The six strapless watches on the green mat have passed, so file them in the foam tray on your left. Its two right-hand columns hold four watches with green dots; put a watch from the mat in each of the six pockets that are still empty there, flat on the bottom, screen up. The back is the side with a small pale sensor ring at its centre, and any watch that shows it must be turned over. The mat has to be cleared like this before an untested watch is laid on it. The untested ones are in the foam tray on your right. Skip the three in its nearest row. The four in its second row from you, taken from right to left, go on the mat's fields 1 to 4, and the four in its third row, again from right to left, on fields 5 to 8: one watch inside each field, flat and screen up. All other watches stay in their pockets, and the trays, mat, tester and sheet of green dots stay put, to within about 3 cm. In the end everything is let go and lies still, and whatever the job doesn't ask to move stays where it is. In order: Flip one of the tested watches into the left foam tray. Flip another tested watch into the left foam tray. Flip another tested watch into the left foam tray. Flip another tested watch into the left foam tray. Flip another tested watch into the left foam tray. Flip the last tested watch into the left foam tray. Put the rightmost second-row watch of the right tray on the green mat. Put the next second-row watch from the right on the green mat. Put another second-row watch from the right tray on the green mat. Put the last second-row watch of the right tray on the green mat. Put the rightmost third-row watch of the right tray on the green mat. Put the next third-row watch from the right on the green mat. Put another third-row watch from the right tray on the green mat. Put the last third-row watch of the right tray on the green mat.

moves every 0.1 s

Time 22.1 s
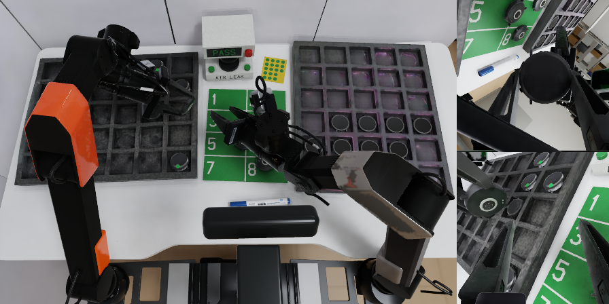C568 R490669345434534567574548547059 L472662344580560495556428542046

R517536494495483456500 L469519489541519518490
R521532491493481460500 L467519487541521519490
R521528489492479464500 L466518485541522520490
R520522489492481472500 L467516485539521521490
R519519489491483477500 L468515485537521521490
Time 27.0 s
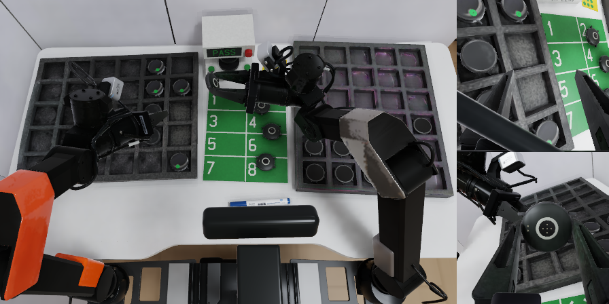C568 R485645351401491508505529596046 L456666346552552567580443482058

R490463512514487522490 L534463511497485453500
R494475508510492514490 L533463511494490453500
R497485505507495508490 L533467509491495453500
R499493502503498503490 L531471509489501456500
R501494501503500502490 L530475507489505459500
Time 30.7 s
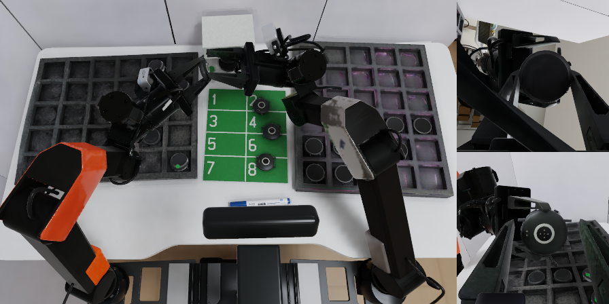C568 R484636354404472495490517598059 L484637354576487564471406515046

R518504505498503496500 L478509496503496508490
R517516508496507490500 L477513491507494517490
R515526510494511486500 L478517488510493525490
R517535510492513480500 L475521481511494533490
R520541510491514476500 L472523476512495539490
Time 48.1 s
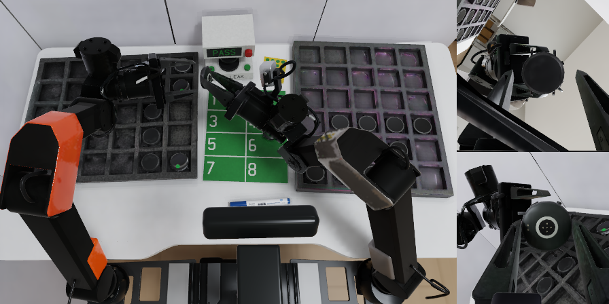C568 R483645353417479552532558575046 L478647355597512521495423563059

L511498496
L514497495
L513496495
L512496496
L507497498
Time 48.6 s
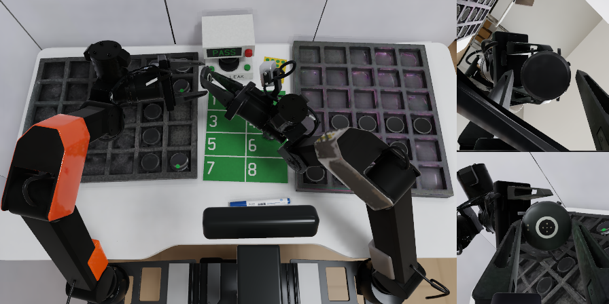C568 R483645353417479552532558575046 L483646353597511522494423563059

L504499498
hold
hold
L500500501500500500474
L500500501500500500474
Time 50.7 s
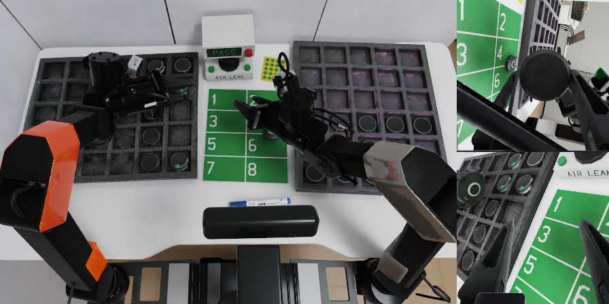C568 R505669351442545568580548536060 L473662355582540541539409510046

R534542486478512466500 L486527497531511539490
R533538485480510466500 L486526497529515542490
R528531488483508471500 L486525497524520542490
R524530489485506474500 L488524496520523541490
R516521492490504483500 L490522497516524536490
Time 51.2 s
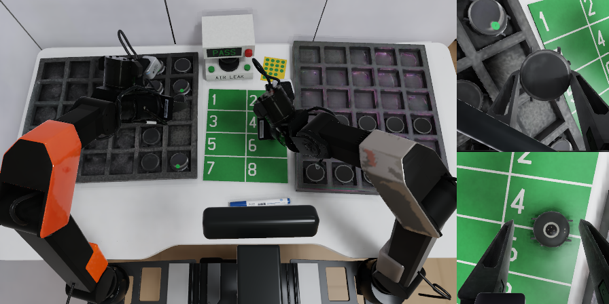C568 R521684346487582556599507513060 L465676354552572545583468455046

R508512494494502490500 L491522496511523532490
R503506496497500495500 L493517498506518524490
R499502498 L496512499503514517490
R499502498 L499507501502507509490
R499503498 L501503501501502502490
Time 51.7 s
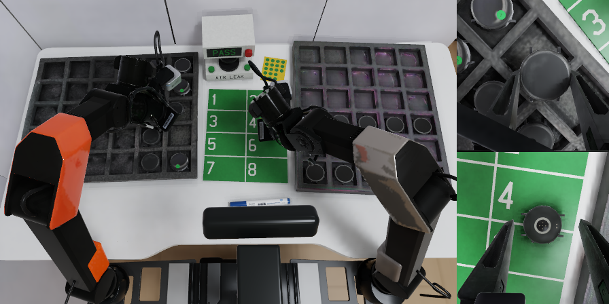C568 R523686345493584554599502511060 L461682353537584541575499434046

R499503497
R499503497
R500502498
hold
hold
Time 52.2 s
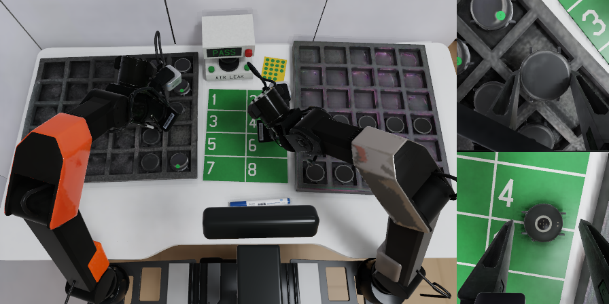C568 R523686345493584553599501512060 L461682353537583541575499433046

hold
R500505499500502500500 L501503503
R499510499500503500500 L503507506
R498517499500503500500 L504513509499501500490
R499522499 L505517510
R500521499 L504516507
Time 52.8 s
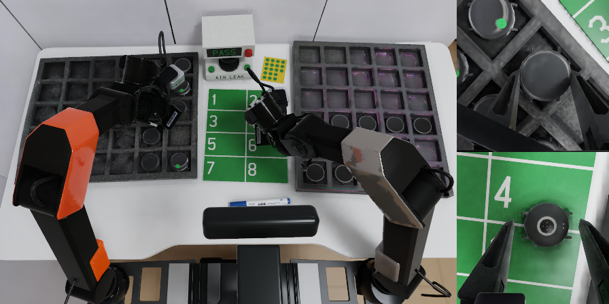C568 R522693344494584554600501508060 L463686356538583540574499433046

R501517499 L502515503
R500510500 L501509500
R500505500 L500505500
hold
hold
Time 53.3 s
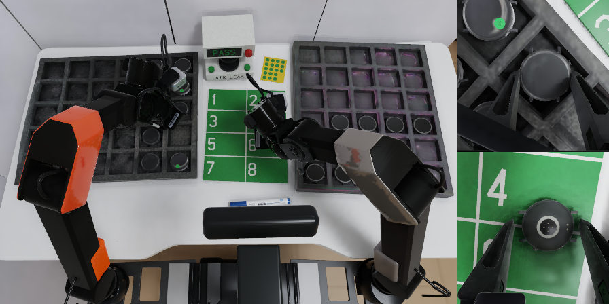C568 R522696344495584553600501508060 L463689357538584540574499433046

R500500501500500501474
R500500501500500501474
R500500500501500500485
R500500500500500500489
R500500500500500500489
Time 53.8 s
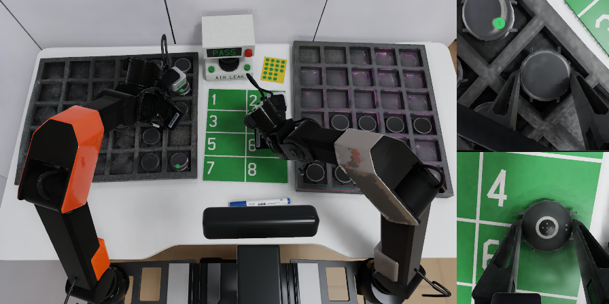C568 R522696344494584554600501508046 L463689357538584540574499433046

R500500500500500500489
R500494500 L501500500500500500514
R500487500 L501500500500500500505
R499477501501500502490 L498494497
R496467503503500504490 L495489494
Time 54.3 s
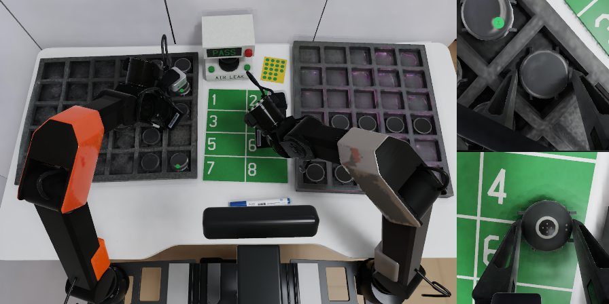C568 R523693344495585553600501508046 L463689356538584539574499433051

R489463506508498512490 L493480492500499499500
R483465508512496519490 L492474492500497497500
R479463510516494526490 L498473496498490488500
R477462510518493529490 L505475500496484480500
R477456510521492532490 L512477502492480473500
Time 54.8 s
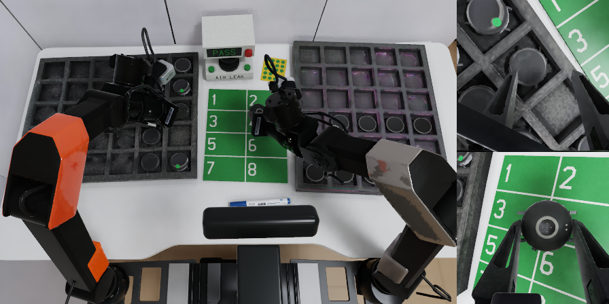C568 R511674349458560567590538523046 L465679354549577541581477446051

R477453509523490533490 L517477502488478468500
R479452508524489532490 L520474502482479464509
R481453507524490531490 L523472502478480460509
R484460505522491527490 L523471503473484460505
R486469503519491522490 L523471501469488461500
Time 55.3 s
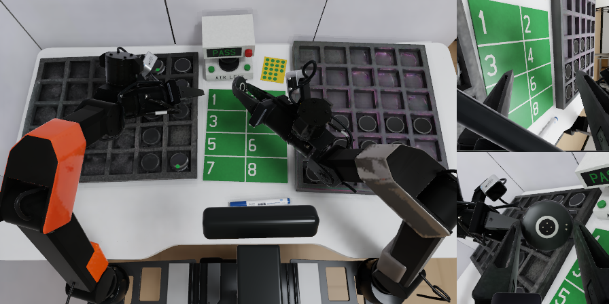C568 R499650351426500568553562558046 L478664354580546538552414496059

R491478502513494515490 L523472502466493465500
R495484502509497510490 L523476500465498468500
R497491501505498505490 L521479501466502474500
R500496501 L520481500468506479500
R501498502 L518484500472507484500
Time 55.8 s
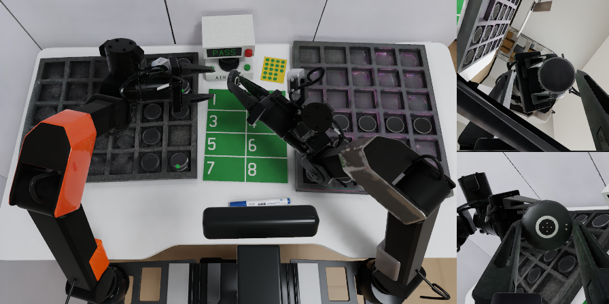C568 R497646351424485563542562566046 L488650354597517518505415553059

R501497501 L516488500477507488500
R500497501 L511494500485505493500
R500497501 L507498500492503497500
R500498500 L503499500496502499500
hold
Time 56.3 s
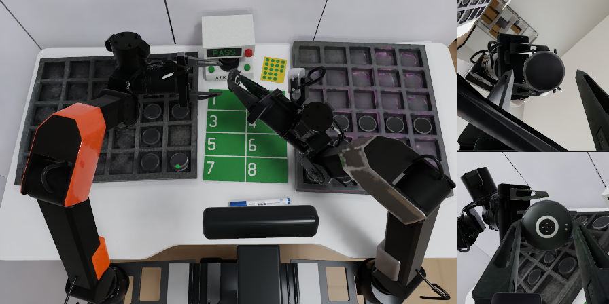C568 R497645352424484563542562566046 L492647354599510509501427568059

hold
hold
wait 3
L504500499
L507499498
L512497496
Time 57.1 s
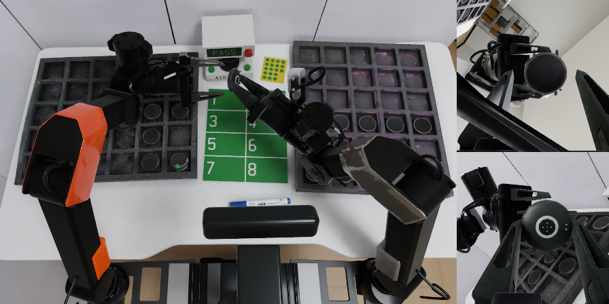C568 R497645352424484563542562567046 L494647353599510509501427569059

L516495494
L515494494
L513494494
L508496497
L504497497
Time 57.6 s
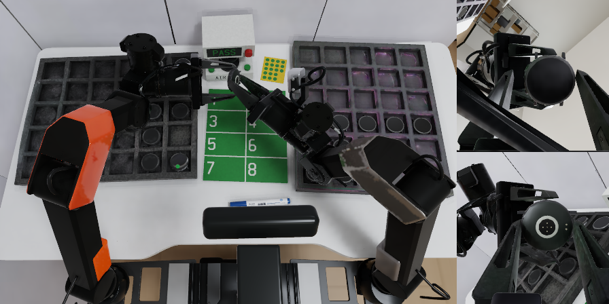C568 R497645352424484563542562567046 L499646352599510508502428569059

L501497499
L500497500
L500498500500499500474
L500498499500499500474
L501498498500500500486
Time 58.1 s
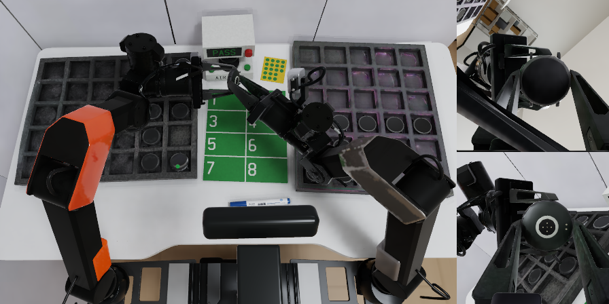C568 R497645351424484563542562567046 L499645352599510510501427568046

L501498498500500500488
L501498498500500500488
L501499498500500500488
hold
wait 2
R501500501500501500514
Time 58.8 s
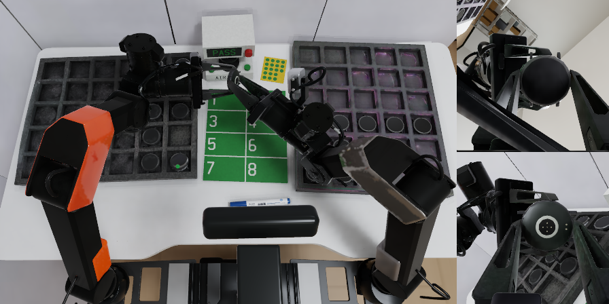C568 R497645351424483563542562567047 L499645352599510510501427568046

R501500501500501500511
R506499498499500500507 L495501502
R510497495 L487504508
R520499495500502495500 L483508509504497502490
R527502495501504491500 L479511511508495503490
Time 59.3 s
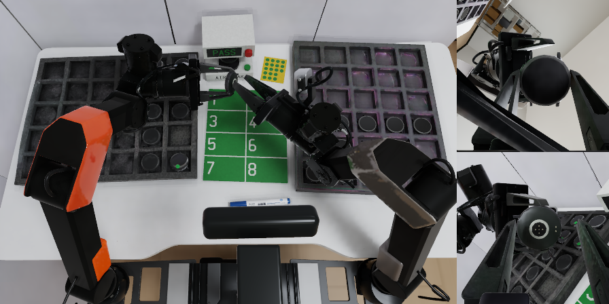C568 R501645351425486564545560566056 L497646351599511509503425566046

R537511495500507483500 L481514507515493507490
R543518495500510476500 L482516505522491511490
R556524493498511468500 L480519499528492517490
R566528490496511464500 L477522496532493522490
R577530487492508463500 L473525493535497528490
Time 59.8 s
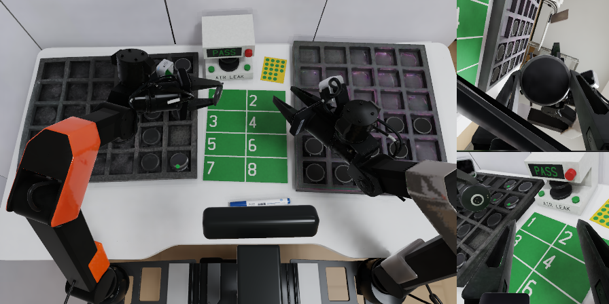C568 R527657349438524575578526556056 L489658350591531528525406524046

R581532484489506463500 L471527490537501533490
R586532481485503467500 L468527486535507537490
R585529478484500471500 L467528483532511540490
R584529477483498477500 L467527481528516540490
R580528476482496483500 L468525479524520540490
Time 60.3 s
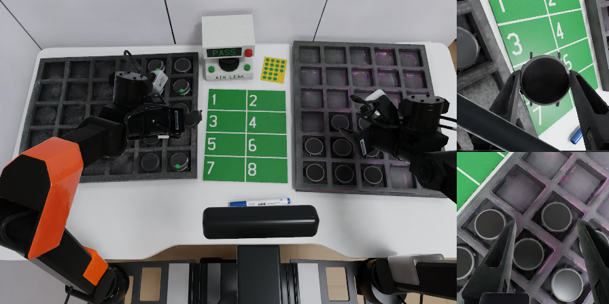C568 R568674339462569562581493558056 L474674343563566541578449463046

R574525477483496490500 L469522481519520537490
R567524478484496495500 L472519482515521534490
R555520480487497498500 L478514486510517526490
R546517483490498501500 L484511490505513518490
R530511489494499502500 L490506495503507510490
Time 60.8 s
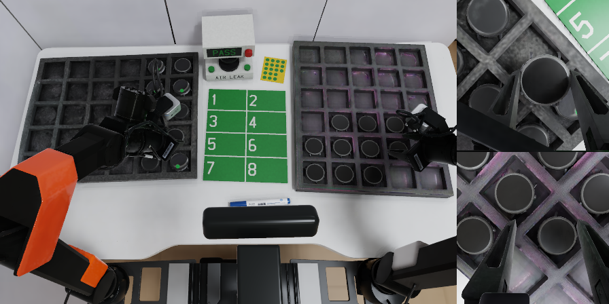C568 R596683329464583542575499567056 L463682335540583540574497433046

R520508493496501502500 L495503499501501504490
R508503497 L497501501
R503500499 L497501502
L497501502
L497501502
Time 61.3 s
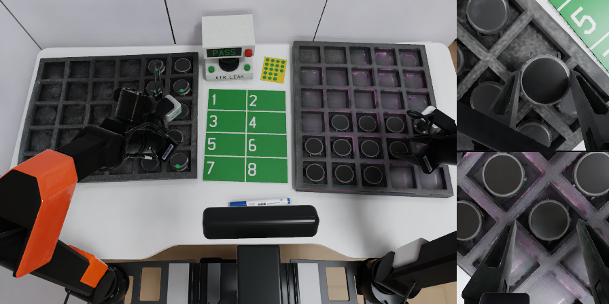C568 R600685328463584540575501566056 L463682334538583540573499432046

L497501502
L498500501
hold
L501504505
L503507510
L505513514
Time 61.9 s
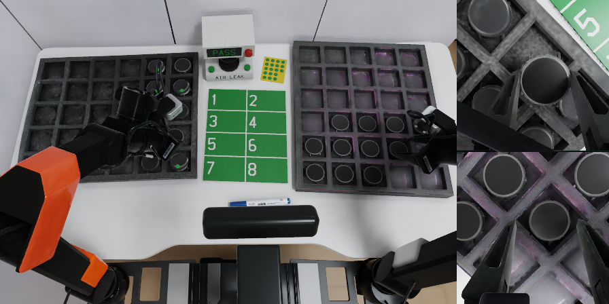C568 R599684328463583540575501566056 L463683336538583540573499432046

L506517516
L504517510
L501516505
L500510501
L499506500
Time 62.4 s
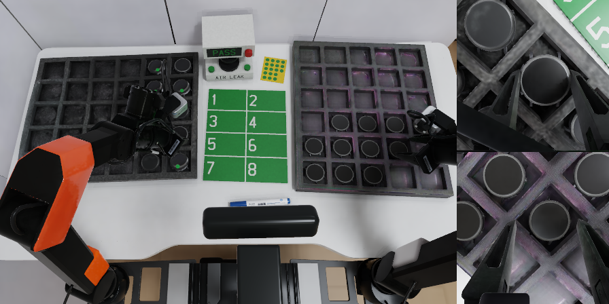C568 R600685328463583540575501566056 L464689340538584540573499432046

L500502500
hold
hold
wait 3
R501504501 L500500501500499500514
R502509502500499501500 L500500501500499500505
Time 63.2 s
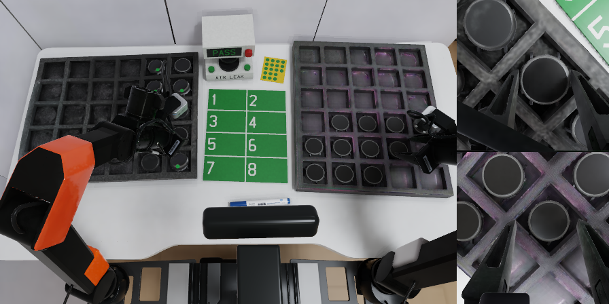C568 R600685329462583540574501567056 L464689340537584540574499432051

R502515502 L497495497
R501519501 L495489495
R500517500 L489480491500497500500
R499515500 L485473489501495499500
R499509500501500500491 L476472485504487498500
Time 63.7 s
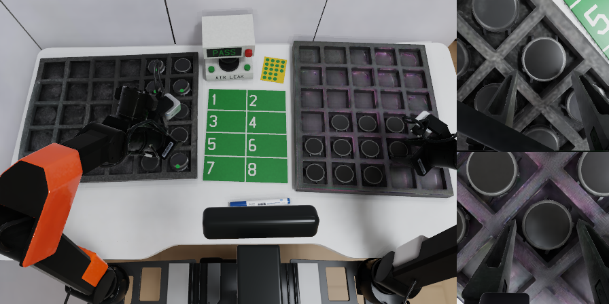C568 R600692330461582541574501567054 L460684336535584541577499437051

R499506499500500500491 L469473482506479498500
R500504499499500500494 L463474475506473498509
R500502499 L460472473507469497509
R500502500499500499487 L461472473508470497505
R500502500499500499487 L463474473508472497500
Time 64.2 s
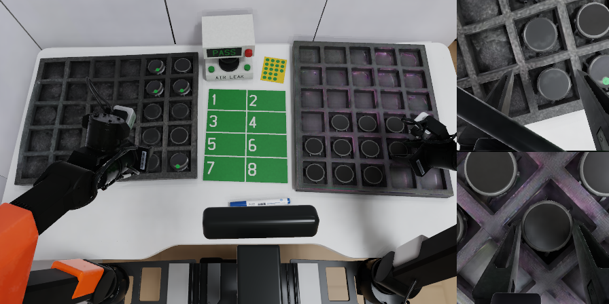C568 R600693330461582541574501567046 L441674325510580560599501484059

R501502499499500499489 L472479478507479498500
R501501499500500499489 L480483482505485498500
R501501499500501500489 L491490490503493498500
L498495495
L500498498
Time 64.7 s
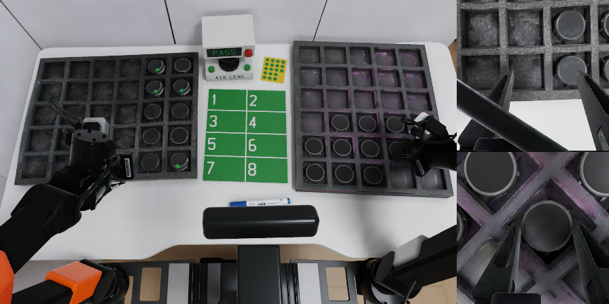C568 R600693330461582541574501567046 L434669320499576565600499502059

hold
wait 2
R500495500
R500488501
R497478503
R494471504
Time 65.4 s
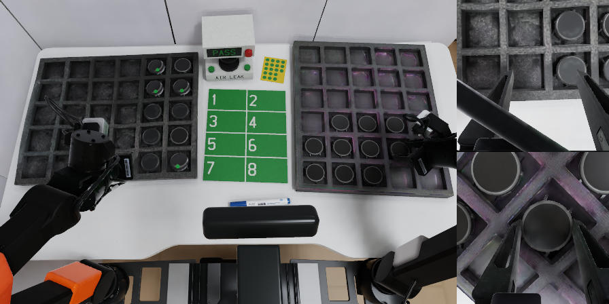C568 R600689329461584539575504566046 L434669320499576565600499502059

R482473511
R470480515
R453485520502497500490
R444487524503497500490
R432487529504496500490
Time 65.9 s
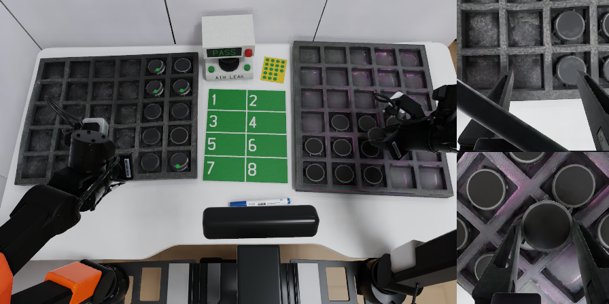C568 R581683336463584539576504565046 L434669320499576565600499502059

R425487531504496500490
R416487533503496501490
R413491534502496501490
R411495535502496502490
R411497535502496502490
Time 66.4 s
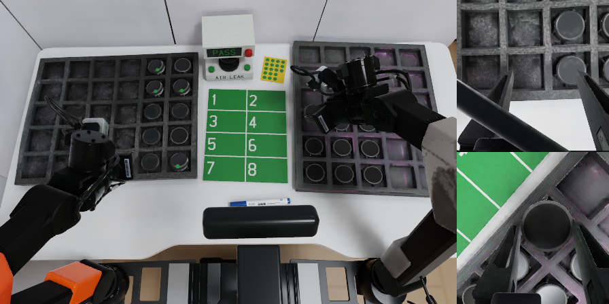C568 R542681351464584540576502566046 L434669320499576565600499502059

R413500533502496502490
R416502532501497502490
R424503529501497502490
R430503527501498502490
R442505522
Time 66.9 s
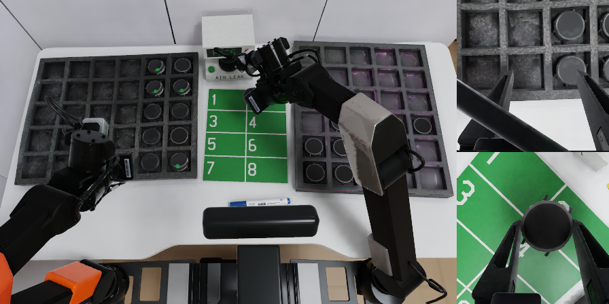C568 R507684365463584539574501567046 L434669320499576565600499502059

R451506519
R467510512
R480513508
R491514503
R495513502
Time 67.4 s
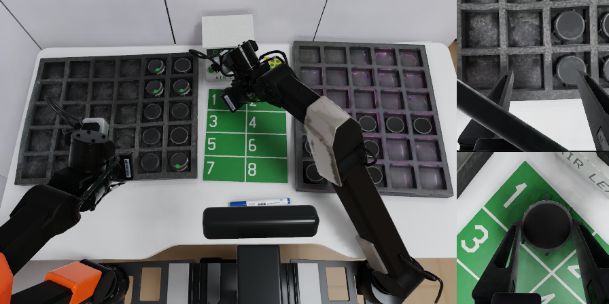C568 R495692369463584540574501567046 L434669320499576565600499502059

R498511499
R498508498
R498500499
R498499499
R498497499
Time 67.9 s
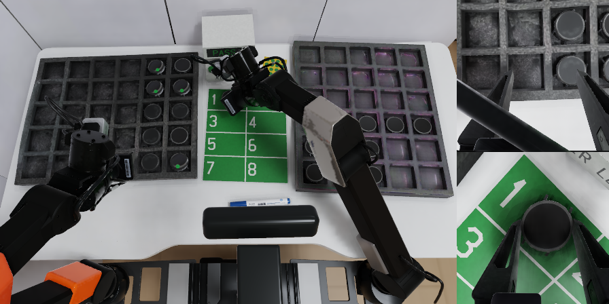C568 R495696369462583540574501567046 L434669320499576565600499502059

R498497499
R498497499
R498497499
R499498500
R499498500
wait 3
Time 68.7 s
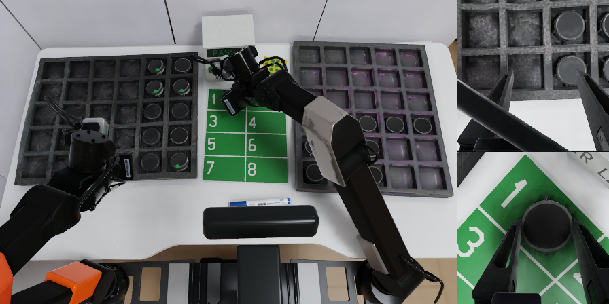C568 R495696369462583540574502567046 L434669320499576565600499502059

R500499500500499500514
R500500500500499500511
R501493500500500500507
R501487500
R504480499
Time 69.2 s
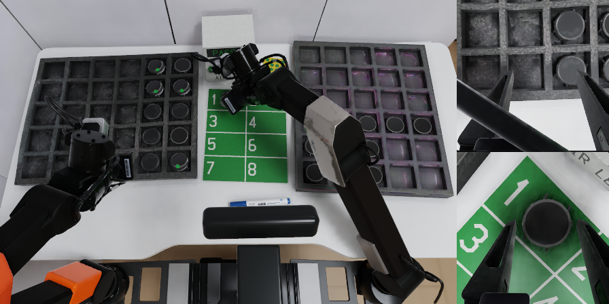C568 R495693369462584539574502568056 L434669320499576565600499502059

R508476498
R523481490
R536484485
R556490476
R565494470
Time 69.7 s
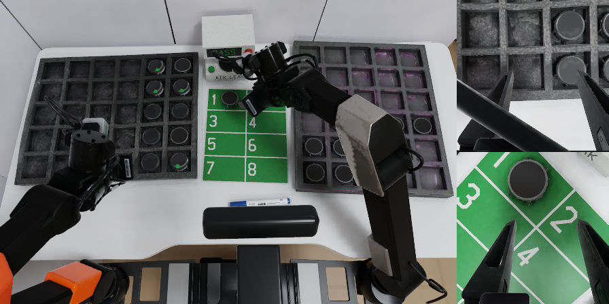C568 R510685362460583540573502568056 L434669320499576565600499502059

R576495465
R580494462499501499500
R584496461
R584498460500502499500
R582501462500503499500
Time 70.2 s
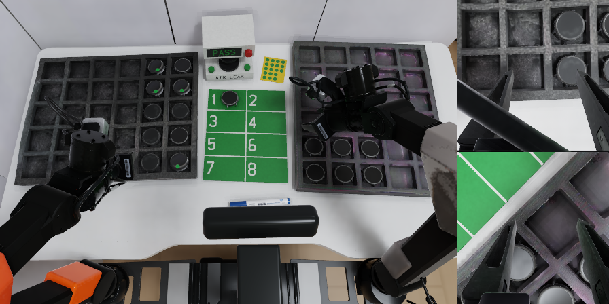C568 R549683345461583539572501569056 L434669320499576565600499502059

R578502463
R569504467
R563504470499503499500
R548504477498503499500
R536503483499503500500
